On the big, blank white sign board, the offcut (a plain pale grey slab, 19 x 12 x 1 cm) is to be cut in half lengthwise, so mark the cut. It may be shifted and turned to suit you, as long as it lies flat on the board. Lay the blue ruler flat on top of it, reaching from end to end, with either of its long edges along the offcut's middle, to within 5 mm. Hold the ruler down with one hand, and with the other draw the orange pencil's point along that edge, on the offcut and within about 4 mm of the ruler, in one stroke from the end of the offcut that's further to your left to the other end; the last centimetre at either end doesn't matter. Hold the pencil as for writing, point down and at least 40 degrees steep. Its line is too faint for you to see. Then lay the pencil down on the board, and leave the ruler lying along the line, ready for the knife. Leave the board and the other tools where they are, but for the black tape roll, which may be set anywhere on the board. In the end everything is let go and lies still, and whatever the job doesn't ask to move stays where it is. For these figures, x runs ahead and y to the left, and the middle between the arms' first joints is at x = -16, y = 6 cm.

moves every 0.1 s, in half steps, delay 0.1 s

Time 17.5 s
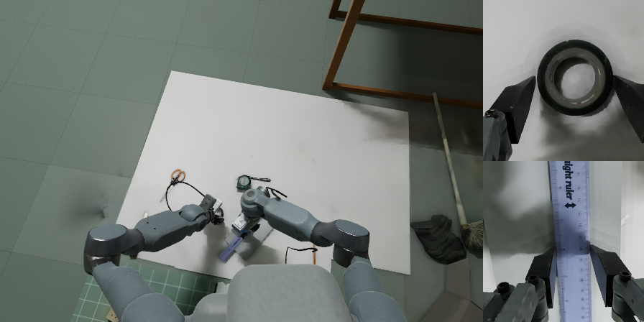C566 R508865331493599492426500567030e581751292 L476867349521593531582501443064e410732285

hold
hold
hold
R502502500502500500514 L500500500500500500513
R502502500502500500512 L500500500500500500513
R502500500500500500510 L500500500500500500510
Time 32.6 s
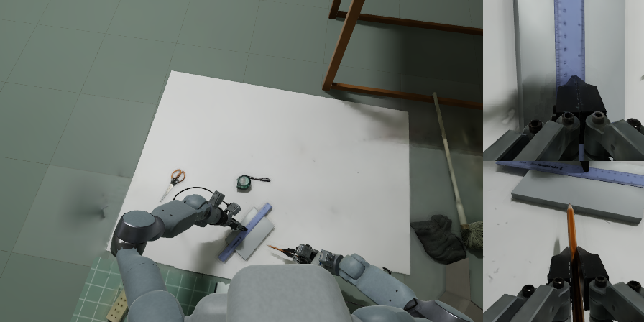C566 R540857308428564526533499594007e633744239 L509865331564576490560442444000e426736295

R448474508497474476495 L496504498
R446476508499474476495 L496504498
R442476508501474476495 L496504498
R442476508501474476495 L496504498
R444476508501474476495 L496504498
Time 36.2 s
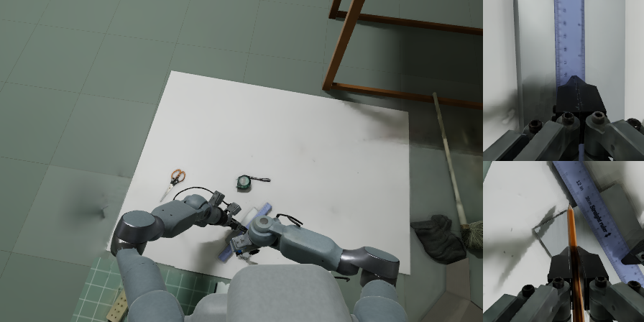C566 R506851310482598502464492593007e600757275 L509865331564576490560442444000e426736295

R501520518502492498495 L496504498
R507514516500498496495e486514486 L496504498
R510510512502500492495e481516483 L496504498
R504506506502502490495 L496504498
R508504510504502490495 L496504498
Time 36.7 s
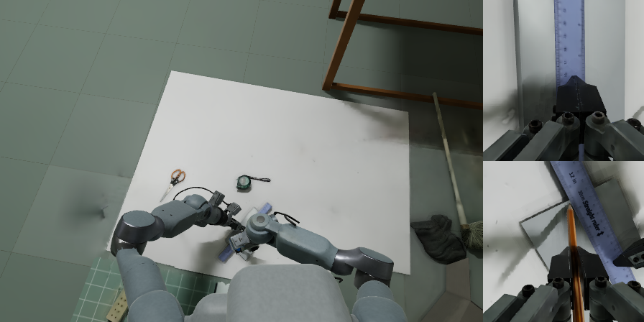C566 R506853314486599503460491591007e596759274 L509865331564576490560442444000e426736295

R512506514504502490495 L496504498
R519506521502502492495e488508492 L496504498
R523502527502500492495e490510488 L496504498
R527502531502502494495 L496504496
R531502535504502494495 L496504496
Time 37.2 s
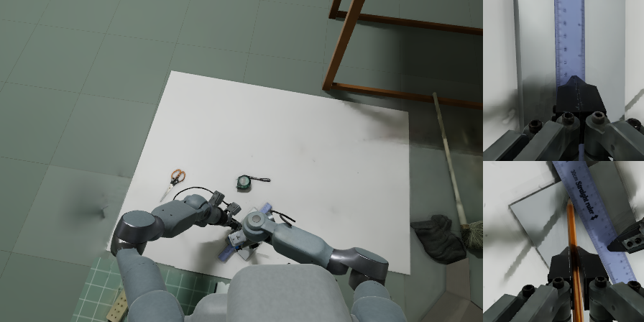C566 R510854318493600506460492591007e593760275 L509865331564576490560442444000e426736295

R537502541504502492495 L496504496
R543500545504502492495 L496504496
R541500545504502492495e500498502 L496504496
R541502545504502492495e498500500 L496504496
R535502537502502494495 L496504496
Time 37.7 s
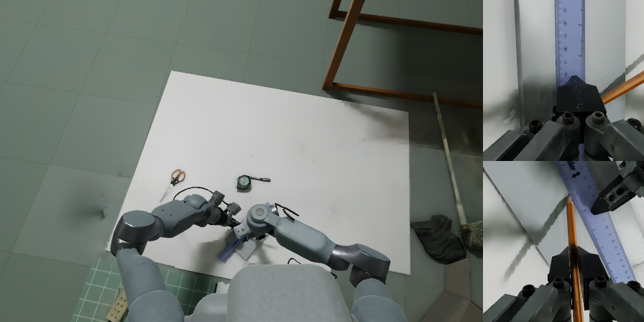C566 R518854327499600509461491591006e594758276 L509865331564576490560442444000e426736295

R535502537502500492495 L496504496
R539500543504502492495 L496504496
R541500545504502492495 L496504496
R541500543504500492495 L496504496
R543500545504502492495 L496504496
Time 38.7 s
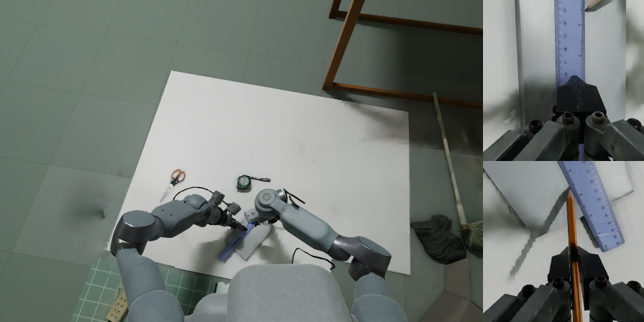C566 R533854344509599513461491592007e593756281 L509865331564576490560442444000e426736295

R519500519 L496504496
R515500517502500496495 L496504496
R512500512 L496504496
R514500512502502496495 L498504496
R512500512502502496495 L496504496
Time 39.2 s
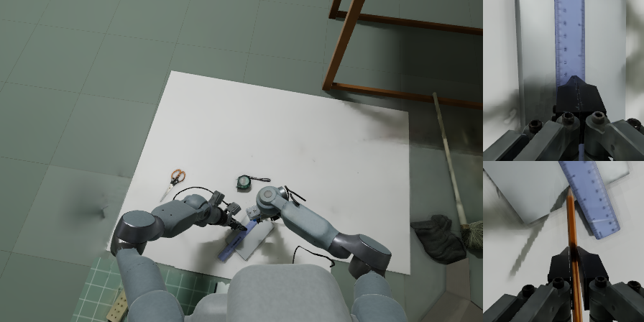C566 R536854347512598515461491592007e593755282 L509865331564576490560443444000e426736295

R514500514502500494495 L496504496
R510500510 L496504496
R506500504 L496504496
L498504496
L498504496
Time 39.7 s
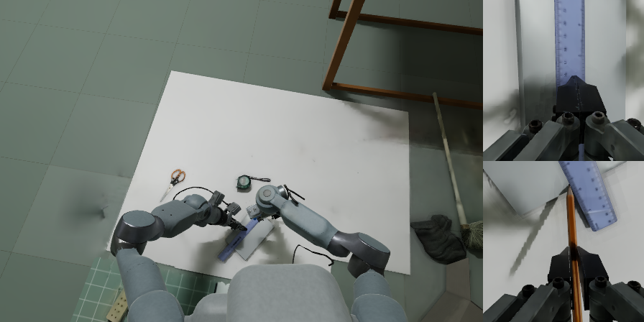C566 R537854349514598516461491591007e594755283 L509865331564576490560443444000e426736295

L496504496
L496504496
L496504496
L496504496
L498504496
L498504496
L496504496
L496504496
L496504496
L496504496
R514486504 L498504496
R528470509 L498504496
R530478497494500514495 L502500498
R525494483487498526495 L506496502
R529510471483498529495 L508492504
R523516467483498533495 L512488504
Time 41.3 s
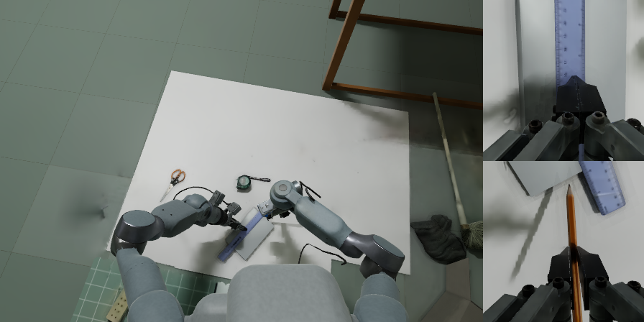C566 R544852347504599509460493592007e602753280 L509865331563577490560443444000e426735296

R519520467483498533495 L512478504
R525522467481500531495 L512468504
R525522467481500533495 L508450500502498500500
R529522467481500533495 L504438494504500502500
R529522469483502529495e520492491 L491432482510502508540
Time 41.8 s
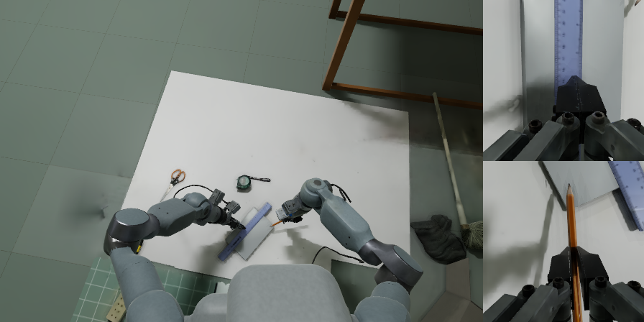C566 R547856338473596493459496591007e611752273 L507860332560579491563446444000e421731295

R525522473485502526495e512494496 L479436473516502513540
R523518479487500518495 L487446470514502508540
R521516481487502520495 L489452466514502510540
R515512480487502522495 L483456469514502512531
R517514483489502520495 L483456469512504510519
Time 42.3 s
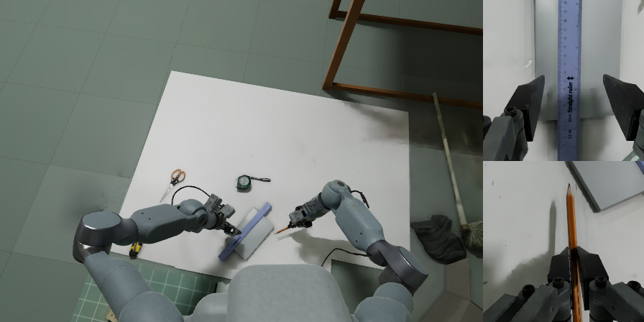C566 R552860331454587481460499592007e613752272 L497850327548588503570464438056e407721290

R508510490494502512495 L501468480508502504507
R506514492494502510495 L503474484506502502500
R500516492494500512495 L496476486506502504500
R504520492494500510495 L492476488506500504500
R506518494496502508495 L500478490506502502500
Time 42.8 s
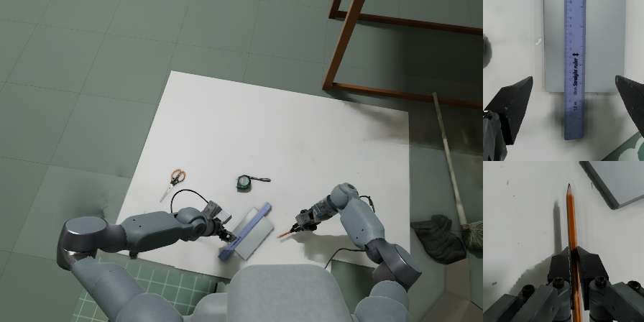C566 R555864328444579475460500591007e609752275 L491845323540591509572475436069e400715286

R502510496498502506495e494496514 L506482492e498482506
R500510498e496494514 L510488496e502484512
R500514500 L510492500
R500516502 L514492498
R494514502 L514492500
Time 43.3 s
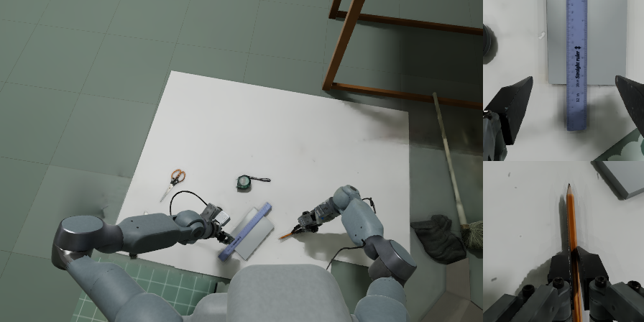C566 R555867327442577475460500592007e607752277 L490844322538592511572477434069e399713286

R498510500 L514492500
R498506500 L510494500
L508496500
R496500500 L504496500
R496500498 L502498500
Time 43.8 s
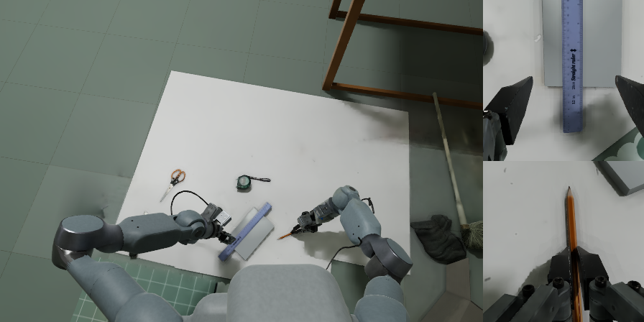C566 R555869328442577475461500592007e605752279 L491843322540591510572476434069e399713287

R496500498
hold
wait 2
R500500500500500500519
R500500500500500500519
R500500500500500500516
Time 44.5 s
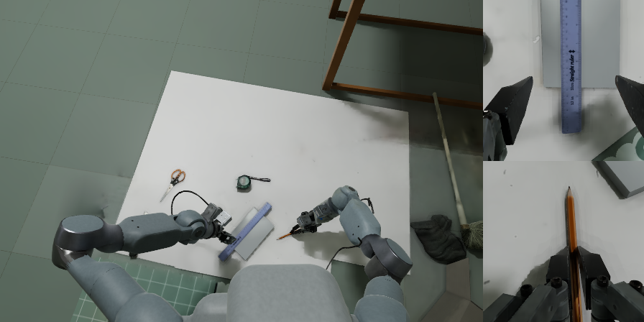C566 R555869327442577475460500592020e605753278 L491843322540591510571476434069e399713287

R500500500500500500505
hold
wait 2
R504484502
R506470502
R514446508
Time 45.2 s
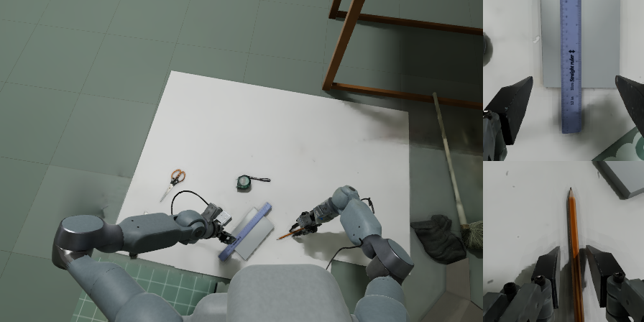C566 R555867327442577475460501592024e607752278 L491843322540591510571476434069e399713287

R516432511
R521426517502500500540
R523428517502500500540
R520442515502498502536e540466503
R518456513500498502517e532468509
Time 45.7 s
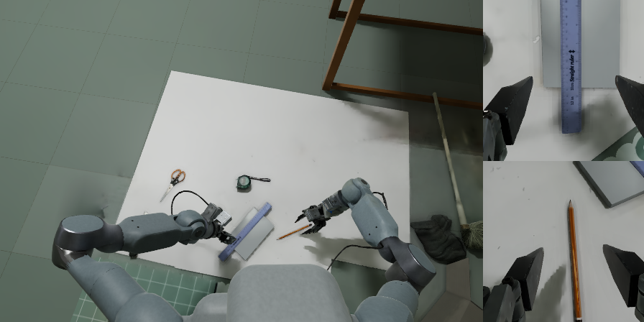C566 R561852330442577475461501592058e617747274 L491843322540591510571476434069e399713287

R512478506500498500507
R504490502
hold
hold
hold
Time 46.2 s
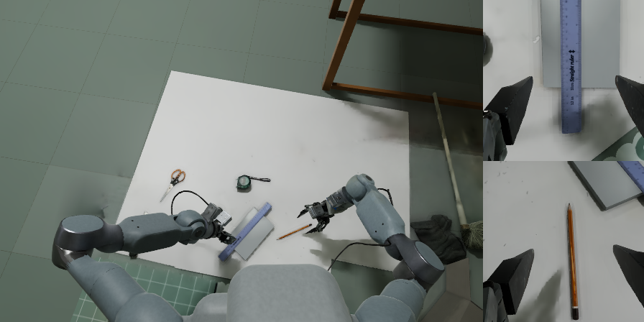C566 R563848331442577474460500592070e621744275 L491843322540591510571476434069e399713287

hold
L508510504500498500460
L514520508500498500460
L524536511500500502460
L530548515500500502460
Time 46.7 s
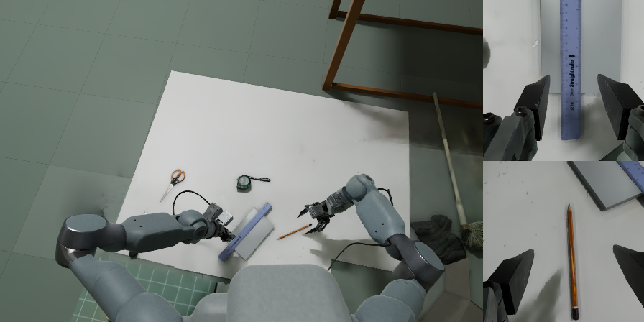C566 R563847331442577475460500592070e621744275 L493845323540591511572476435035e402715288

L535556519500500500471
L535562521500500500485
L520542513
L518536511
L522538515
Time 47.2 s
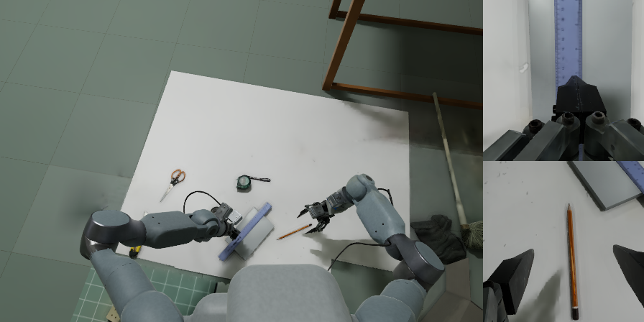C566 R563847331442577475460500592070e621744275 L501856327540591511572476434000e412724293

L522532511
L512526508
L512526508
L512516504
L498512496
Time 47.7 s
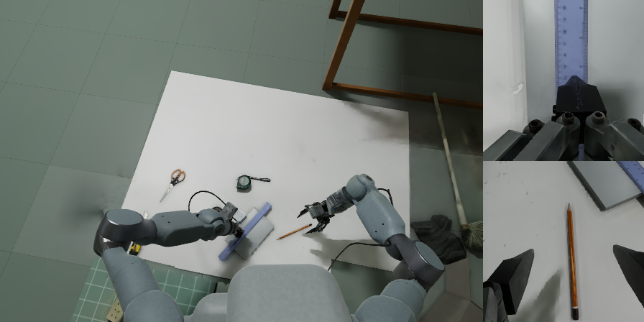C566 R563847331442577475460500592070e621744275 L506863329540591511572476434000e417728295

L490512492
L490510490
L490510490e494508488
L490510490
L494508490
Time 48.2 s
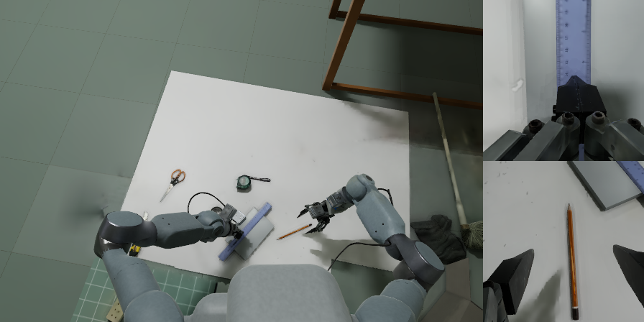C566 R563847331442577475460500592070e621744275 L505865328540591511572476435000e417730294

L494506494
L492506494
L494506494
L498506492
L498506490
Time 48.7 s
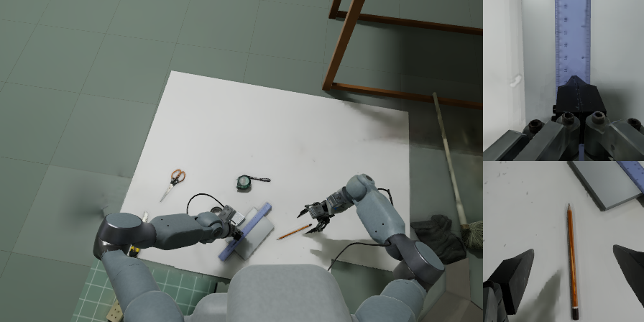C566 R563847331442577475460500592070e621744275 L504865327540591511572476435000e417730293

L500506490
L500506490
L498506490
L498506492
L496506492
L496506492
L496506492
L496506492
L496506492
L496506492
L496504492
L498504494
L498504494
L498504492
L496504494
L496504494
L498504494
L498504494
L498504492
L500504492
L502504492
L504502492
L502502492
L504502492
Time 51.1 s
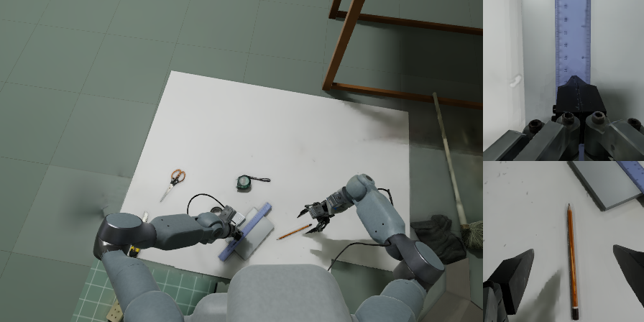C566 R563847331442577475460500592070e621744275 L504865327540591512572477435000e417730293

L502502492
L502502492
L502502492
L502502492
L502502492
L502502492
L502502492
L502502492
L502502492
L502502492
L502502492
L502502492
L502502492
L502502492
L502502492
L504502492
L506502490
L506502490
L506502490
L504502490
L504502490
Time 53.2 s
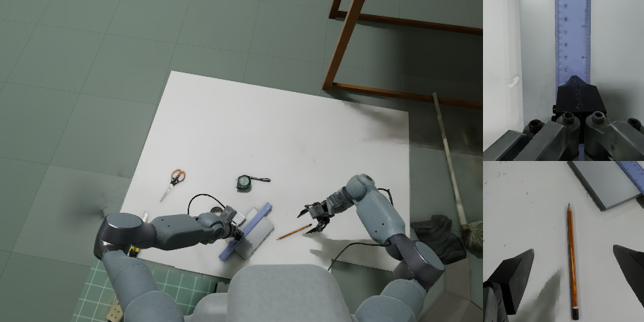C566 R563847331442577475460500592070e621744275 L505865327540591512572477435000e417730293

L504502490
L504502492
L502502494
L502502494
L502502494
L502502494
L500502494
L500502494
L500502494
L500502494
L500502496
L500502496
L500502496
L498502498
L496502500
L494502500
L494502502
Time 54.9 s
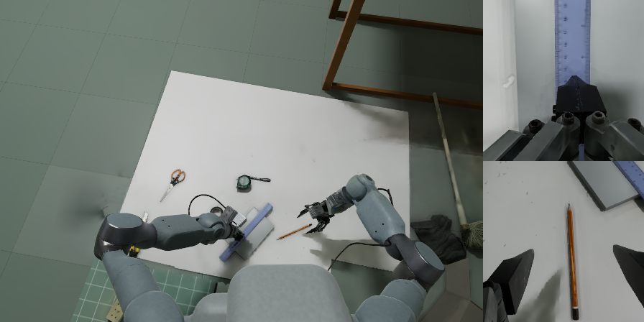C566 R563847331442577475460500592070e621744275 L506865326540591511572476435000e417731293

L494500504
L496500504
L498500504
L498498506
L502494510
L506492514
L505480516
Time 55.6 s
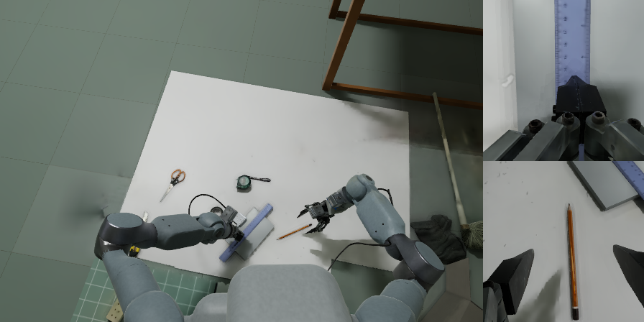C566 R563847331442577475460500592070e621744275 L506865326540591510572476435000e417730293

L505470516
L498446512
L490432504
L466418489502500498540
L451412474502500498540
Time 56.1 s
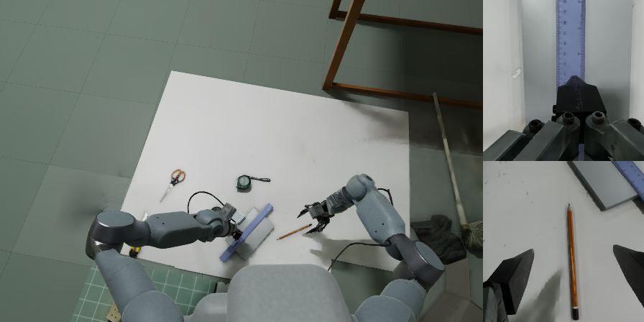C566 R563847331442577475460500592070e621744275 L503856326539592510572476435003e412725293

L447424474502500500540
L461436475502502498540
L482460489502502498531
L496482502502500498519
L506492508502500498507
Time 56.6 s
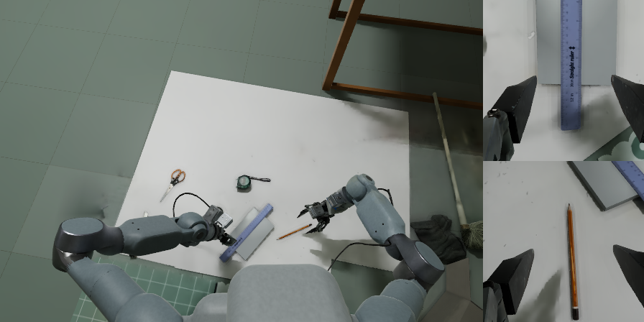C566 R563847331442577475460500592070e621744275 L492843319539592510572476435065e399714285

L502494510
L502494508
L502494508
L502496508
L500498506
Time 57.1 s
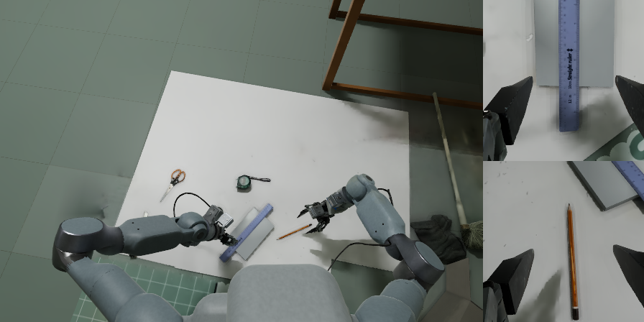C566 R563847331442577475460500592070e621744275 L493842320540591510572476435069e399714286

L500498504
hold
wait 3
L496514492504500504484
L495528482508500508484
L493548460510502512488
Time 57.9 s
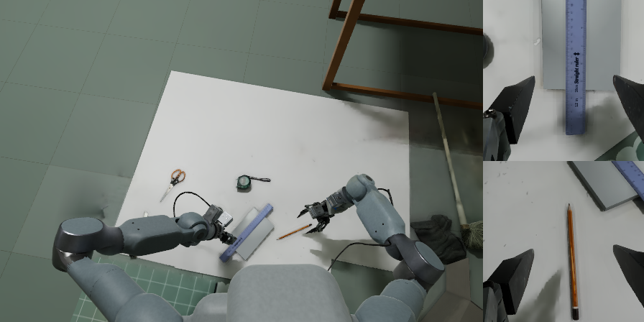C566 R563847331442577475460500592070e621744275 L492843321538592514573480435061e399715285

L494560448509502516500
L496548454506500512500
L499542458506502508500
L495542468510502510500
L493546462506500510500
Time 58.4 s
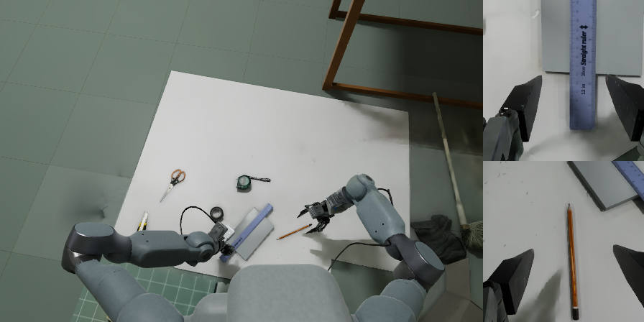C566 R563847331442577475460500592070e621744275 L490854314527593523574495433054e402722285

L495534470504500508500e510532486
L497528484e508526488
L500526490
L498524496
L496522496502500502500
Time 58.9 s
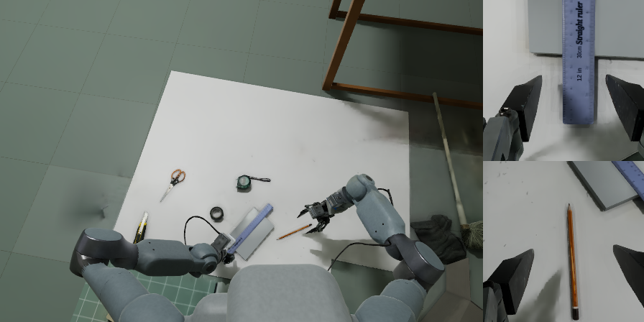C566 R563847331442577475460500592070e621744275 L489861310523594526574500433054e405728283

L498514494
L500514492
L500516496
L498520496
L498518494
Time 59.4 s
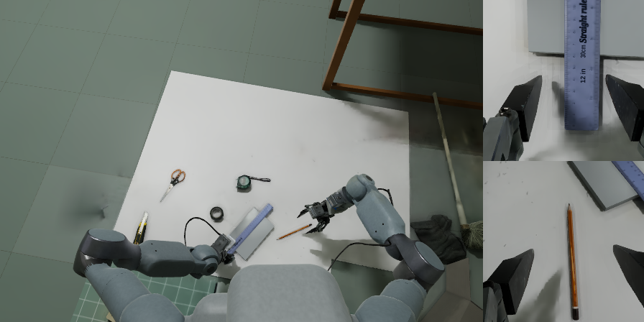C566 R563847331442577475460500592070e621744275 L489865310523594527574501433054e406730283

L498512494498500502484
L500506494498500500484
L500504494498500500488
L500504496
L498504496
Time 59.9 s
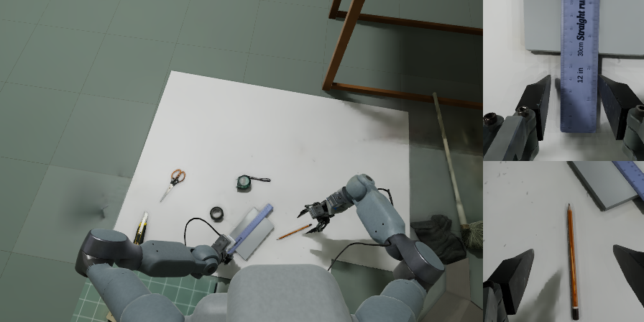C566 R563847331442577475460500592070e621744275 L489866310523594526574501433039e407731283

L498504496
L500502496
L500502496500500500484
L502500496500500500484
L502500498500500500489
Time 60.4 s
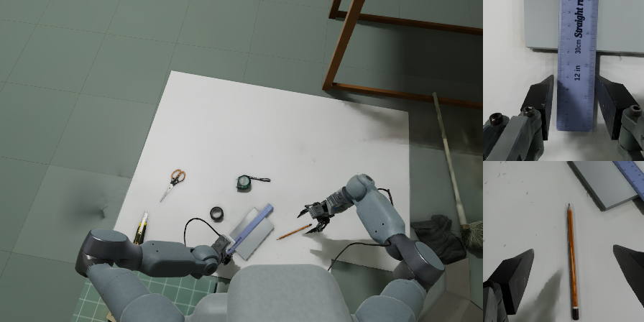C566 R563847331442577475460500592070e621744275 L488867309522594526574501433030e407731283

L500500500500500500493
L500500500500500500493
L500500500500500500493
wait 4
L500500498
L502500498500496500490
L502500496500494500490
L504500496500494500490
L504500498
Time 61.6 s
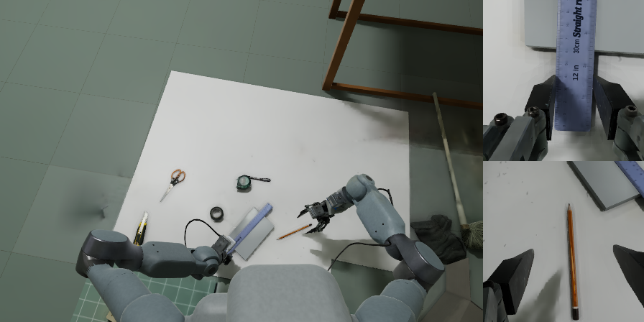C566 R563847331442577475460500592070e621744275 L489867309521594527576501435030e407732283

L504500498
hold
hold
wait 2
L500500498500500500522
L500500498500500500522
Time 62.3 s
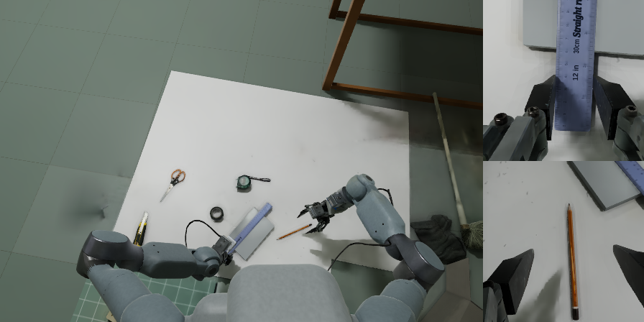C566 R563847331442577475460500592070e621744275 L489867309521594527577501436032e408732283

L500500500500500500518
L500500502500500500506
hold
hold
hold
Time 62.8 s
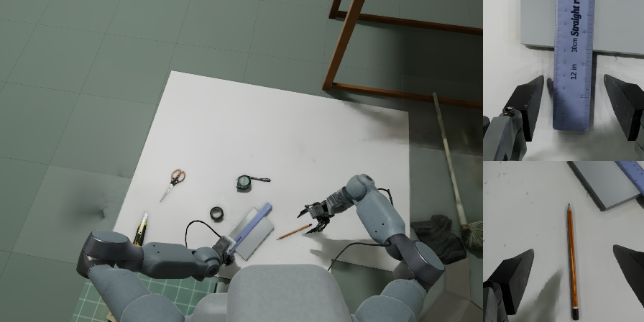C566 R563847331442577475460500592070e621744275 L489867309521594527577501436051e407732282

hold
L500482502
L500466502
L496442506
L494426510
L491416516500500498518
L491416516500500498518e459460477
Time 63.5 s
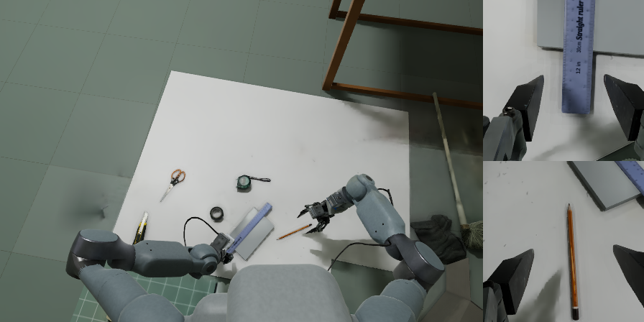C566 R563847331442577475460500592070e621744275 L487853310521594526577501436056e402725281

L491432516502500498513e467470477
L496446512
L498472506
L500488506
hold
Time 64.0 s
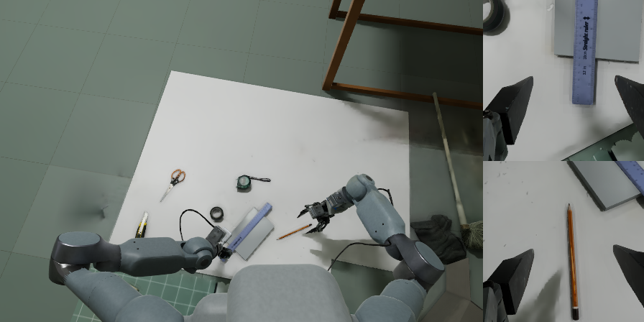C566 R563847331442577475460500592070e621744275 L485843312522594527577501436069e396719278

hold
hold
hold
hold
hold
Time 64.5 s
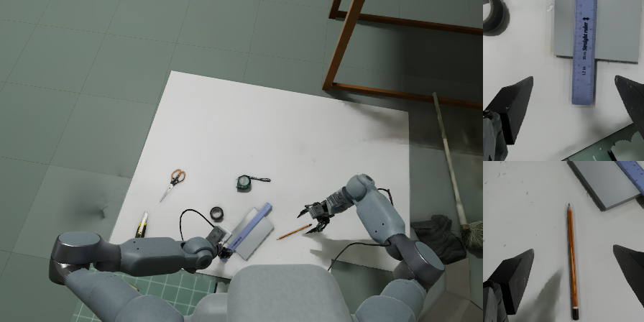C566 R563847331442577475460500592070e621744275 L486843312522594527577500436069e396719278

hold
hold
hold
hold
hold
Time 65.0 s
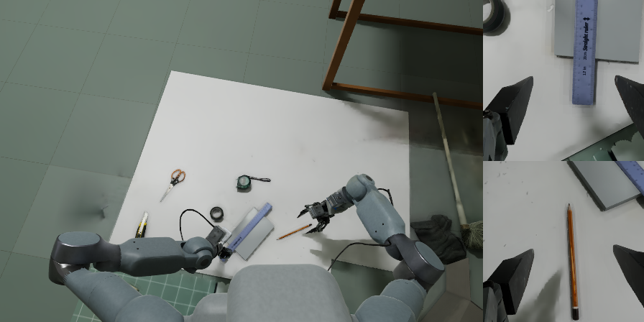C566 R563847331442577475460500592070e621744275 L485843312522594527577501436069e396719278

hold
hold
hold
hold
hold
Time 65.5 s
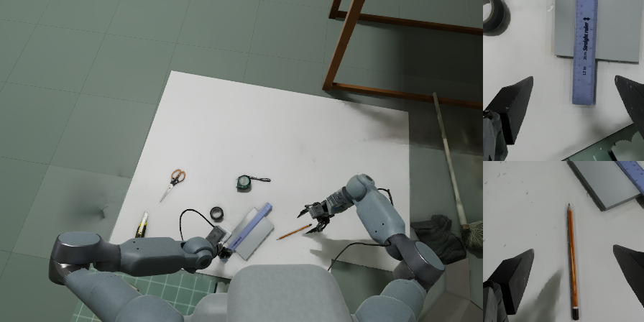C566 R563847331442577475460500592070e621744275 L485843312522594527577501436069e396719278

done
